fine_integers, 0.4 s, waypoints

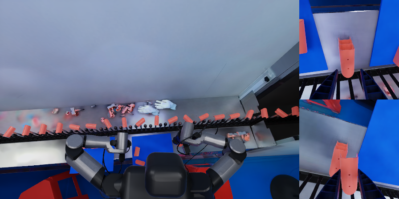R 291 -182 115, 1 1 -100, -37 93 0, 30. L 259 250 105, 14 17 -98, -11 98 16, 41. Camera 58 26 1291, 45 2 -89, 2 -100 -1
29135,-18193,11481,-5960,30759,94,3026,25915,25003,10519,-1459,29819,2456,4131

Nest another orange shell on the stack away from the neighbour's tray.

30506,-20630,12826,-1635,31338,222,1968,25930,25006,10511,-1450,29825,2456,4206
